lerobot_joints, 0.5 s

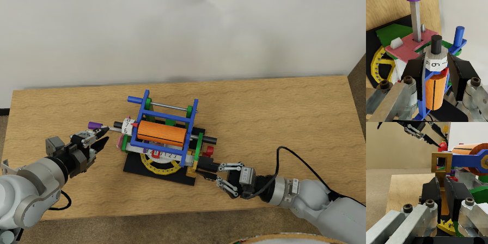R joints -36 47 -29 77 46 44 -41, 385 -9 348, 28 95 12, 96 -29 5, 12. L joints 64 -44 -32 -118 -146 8 -45, 471 215 402, 67 -45 -59, 59 -16 79, 28. Camera 129 45 1214, 41 -3 -91, -6 -100 0
{"right_j1.pos": -36.4, "right_j2.pos": 47.1, "right_j3.pos": -29.3, "right_j4.pos": 76.8, "right_j5.pos": 46.2, "right_j6.pos": 44.3, "right_j7.pos": -41.3, "right_grip.pos": 12, "left_j1.pos": 64.3, "left_j2.pos": -44.4, "left_j3.pos": -32.0, "left_j4.pos": -117.7, "left_j5.pos": -145.6, "left_j6.pos": 7.9, "left_j7.pos": -44.9, "left_grip.pos": 28}

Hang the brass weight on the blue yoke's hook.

{"right_j1.pos": -41.2, "right_j2.pos": 51.1, "right_j3.pos": -20.5, "right_j4.pos": 76.7, "right_j5.pos": 42.4, "right_j6.pos": 40.6, "right_j7.pos": -44.3, "right_grip.pos": 0, "left_j1.pos": 64.3, "left_j2.pos": -44.4, "left_j3.pos": -32.0, "left_j4.pos": -117.7, "left_j5.pos": -145.6, "left_j6.pos": 7.9, "left_j7.pos": -44.9, "left_grip.pos": 29}
